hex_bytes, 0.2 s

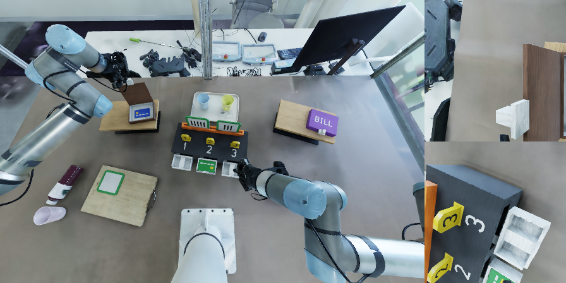R 97 600 96, -35 87 35, 15 42 -89, 0. L -460 559 541, -7 92 38, 17 39 -91, 0. Camera 802, -1 94 35, 100 1 0

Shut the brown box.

800800800800800800FFF7FF91077E800800800FEF
